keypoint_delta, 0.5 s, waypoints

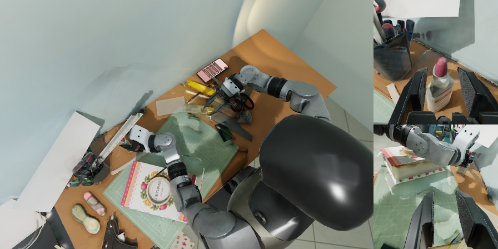R 72 602 306, -76 27 -59, -65 -18 74, 23. L -227 677 230, -96 25 15, 16 2 99, 36. Camera 770, 0 92 39, 100 0 0

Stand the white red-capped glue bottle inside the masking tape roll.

R500500500497499504503500497 L498500499494498464505499535
